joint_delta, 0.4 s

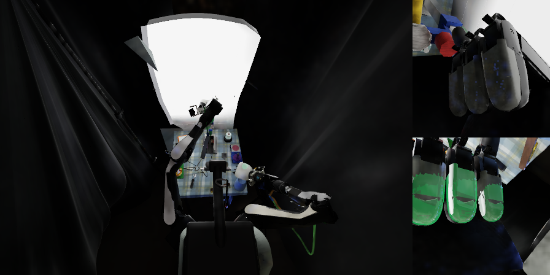R joints -47 -11 21 -43 28 -50, 268 -197 130, -17 15 -97, -63 -78 -1, 80, tips 45 131 71, 57 28 86, 27 85 -5, 45 78 -12, 57 80 -32. L joints -23 -121 125 37 78 46, 547 38 334, -26 -18 -95, 96 10 -28, 89, tips 30 -132 75, 37 -17 85, 18 -76 6, 34 -76 -8, 49 -75 -21. Camera -171 38 1256, 55 -1 -84, -1 -100 0

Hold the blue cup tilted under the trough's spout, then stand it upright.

R374437507695576302506t500500500i500500500 L500500500500500500506t500501500i500499500
